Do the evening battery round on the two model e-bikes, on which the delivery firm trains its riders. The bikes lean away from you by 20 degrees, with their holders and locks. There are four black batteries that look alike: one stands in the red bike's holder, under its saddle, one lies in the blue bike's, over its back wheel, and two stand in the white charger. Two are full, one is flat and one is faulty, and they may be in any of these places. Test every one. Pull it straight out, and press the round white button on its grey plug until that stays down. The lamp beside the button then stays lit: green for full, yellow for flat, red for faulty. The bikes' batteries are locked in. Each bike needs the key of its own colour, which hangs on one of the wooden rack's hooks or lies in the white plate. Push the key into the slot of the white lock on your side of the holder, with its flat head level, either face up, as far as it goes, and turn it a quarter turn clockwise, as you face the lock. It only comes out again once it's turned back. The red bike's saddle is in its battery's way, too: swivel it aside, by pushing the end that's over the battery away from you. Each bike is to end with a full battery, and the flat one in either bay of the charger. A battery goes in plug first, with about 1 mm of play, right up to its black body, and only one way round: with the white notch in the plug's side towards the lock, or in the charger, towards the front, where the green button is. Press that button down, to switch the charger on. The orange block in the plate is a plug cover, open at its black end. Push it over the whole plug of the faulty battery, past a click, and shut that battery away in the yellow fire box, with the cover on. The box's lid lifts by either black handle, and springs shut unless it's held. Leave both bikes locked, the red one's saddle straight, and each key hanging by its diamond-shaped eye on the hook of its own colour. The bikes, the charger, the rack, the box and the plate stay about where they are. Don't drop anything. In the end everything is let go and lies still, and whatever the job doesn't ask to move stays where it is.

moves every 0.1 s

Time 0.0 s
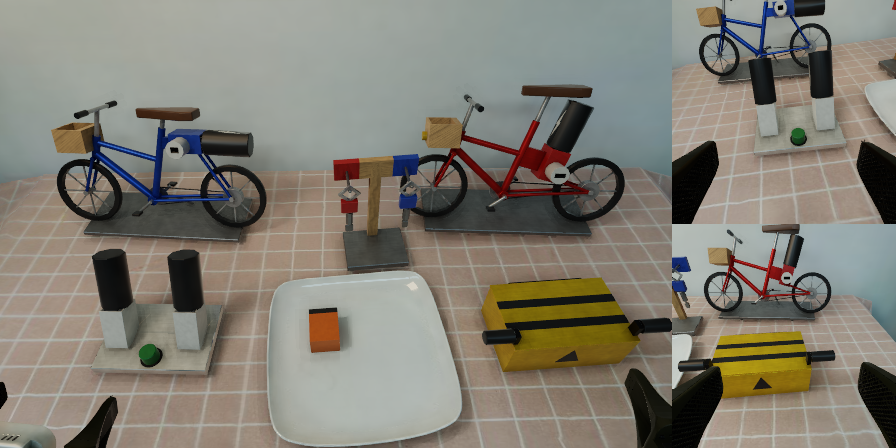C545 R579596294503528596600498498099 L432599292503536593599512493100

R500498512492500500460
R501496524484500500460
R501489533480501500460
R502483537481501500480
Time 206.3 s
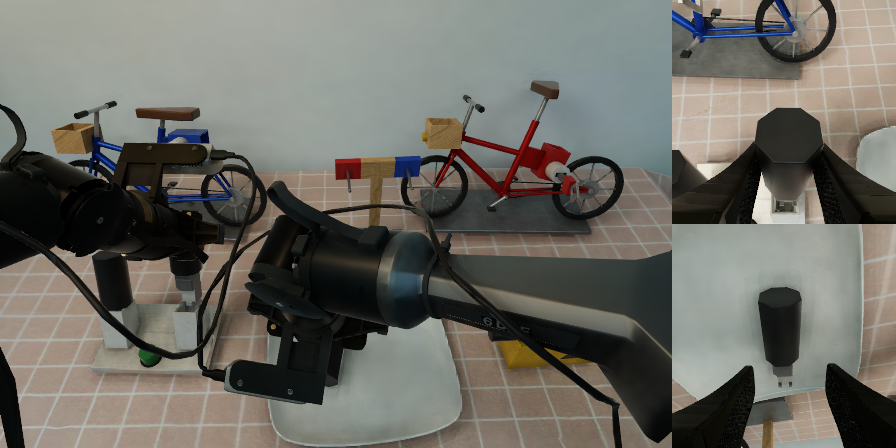C545 R493613317502595532402496517051 L450599341501582558600502496036

L494504498495497500490
L495507497495498500490
L496508497495498500490
L497508498496498500490
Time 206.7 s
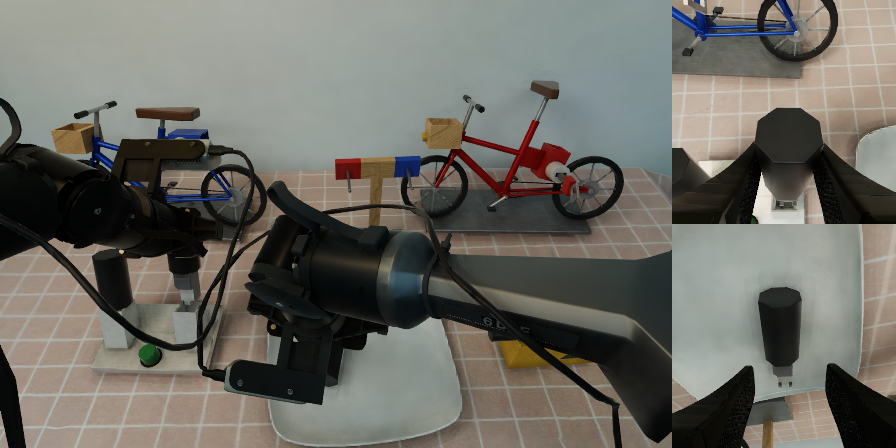C545 R493613317502595532402496517051 L450598341500583556600502496036

L497507498497498500490
L497507498497499500490
L497506498497499500490
L498505499
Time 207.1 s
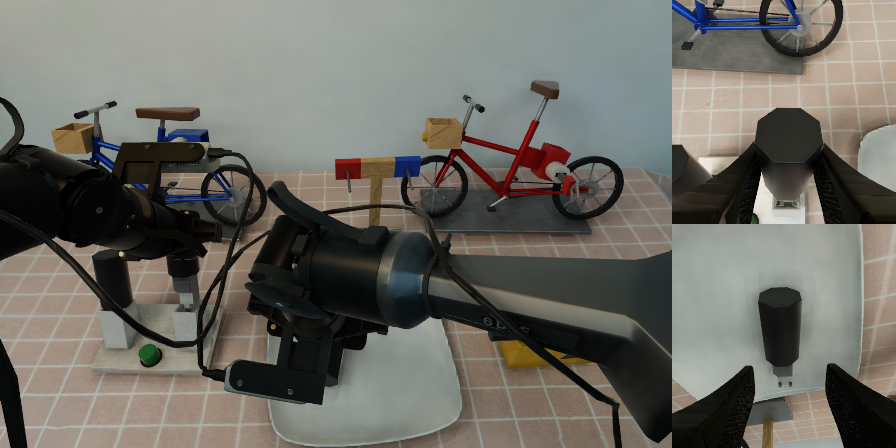C545 R493613317502595532402496517051 L449600341500584554600502498036

L499502499
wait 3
L500501500
L501502500501500500490
L501504499
L501505498502501501490
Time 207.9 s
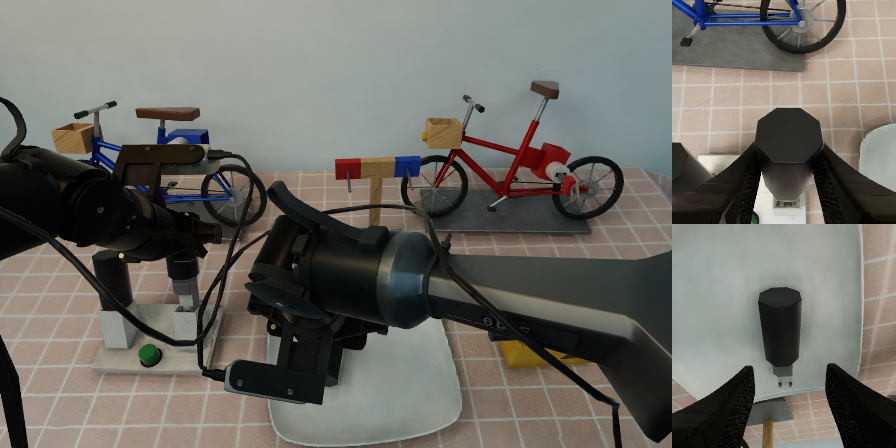C545 R493613317502595532402496517051 L449600340500585553600501498036

L500505498
L500504498
L501502499
L502501499
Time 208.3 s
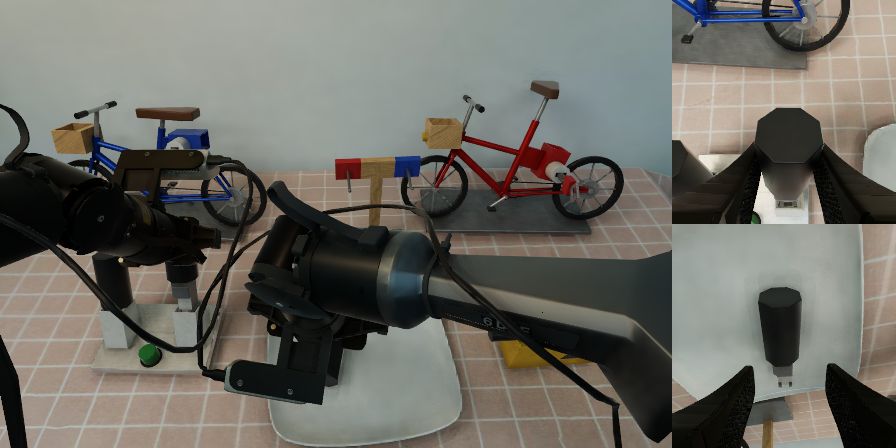C545 R493613317502595532402496517051 L448601340499584554600502498036

L502500499
L502500499
hold
hold
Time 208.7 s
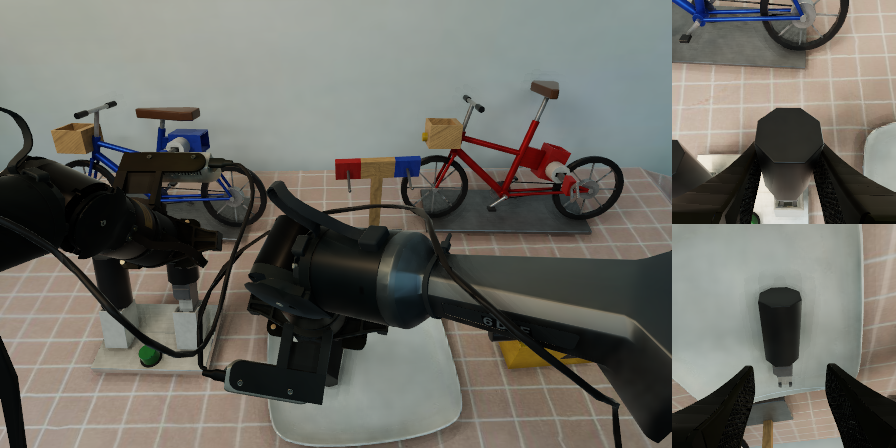C545 R493613317502595532402496517051 L449602340499584554600503498036

hold
hold
hold
hold
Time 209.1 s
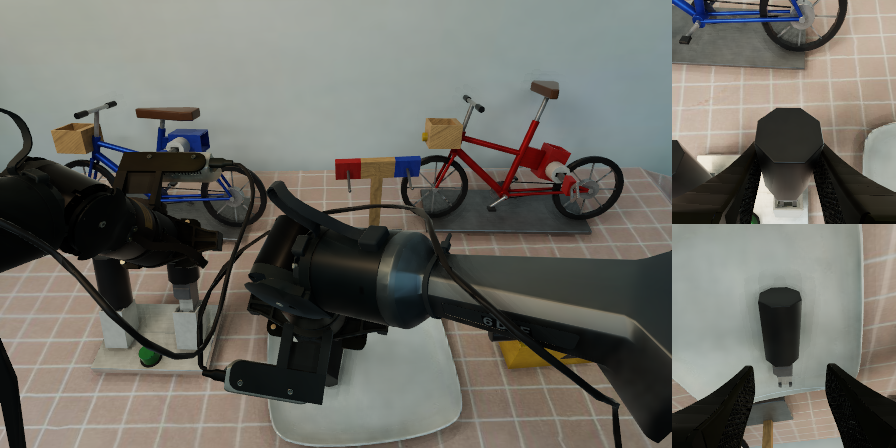C545 R493613317502595532402496517051 L449602340499584555600502497036

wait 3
L500503499
L501506498499500499490
L501508496
L501507497
